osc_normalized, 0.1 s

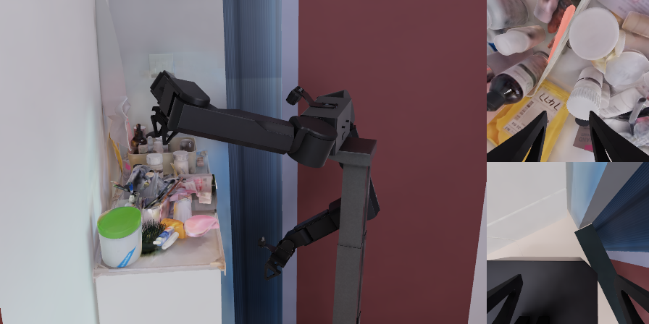R 331 -160 -462, 47 0 -89, 0 -100 0, 99. L 611 159 155, 34 -3 -94, -82 49 -31, 44. Base. Camera -230 1730 716, 32 -88 -34, -94 -34 0

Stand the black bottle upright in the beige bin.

[0.000, 0.000, 0.000, 0.000, 0.000, 0.000, -0.98, 0.008, 0.048, -0.017, 0.047, 0.014, -0.091, 0.09, 0.000, 0.000, 0.000]
